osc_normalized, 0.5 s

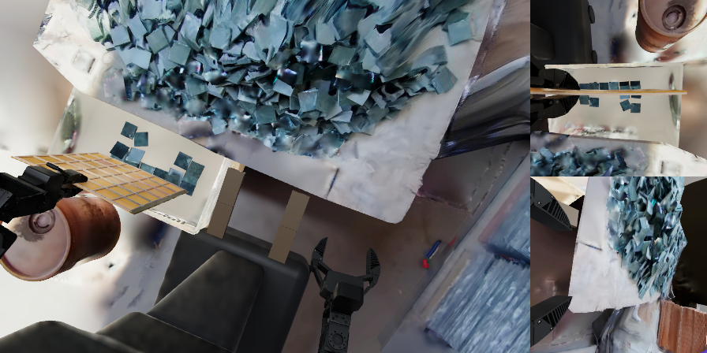R 260 -245 121, 81 9 -58, 13 -99 3, 94. L 167 387 170, 13 0 -99, 99 -5 13, 6. Camera 342 -91 938, -2 9 -100, 35 -93 -9

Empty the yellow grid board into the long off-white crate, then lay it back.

[0.000, 0.000, 0.000, 0.000, 0.000, 0.000, -1.00, -0.294, -0.031, 0.249, -0.053, -0.513, -0.084, 1.00]
